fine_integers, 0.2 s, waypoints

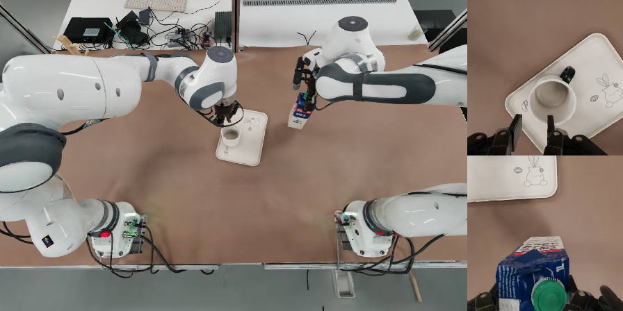R 445 -282 232, 3 -1 -100, 97 -26 3, 69. L 376 57 195, 0 2 -100, 65 -76 -1, 30. Camera -51 20 934, 35 0 -94, 0 -100 -1
44550,-28194,23180,24729,19047,258,6914,37563,5725,19457,-29340,-10783,-34,2996

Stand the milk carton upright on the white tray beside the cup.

44007,-23290,23771,24862,19123,22,2987,34802,9700,20809,-29294,-10778,-20,2999
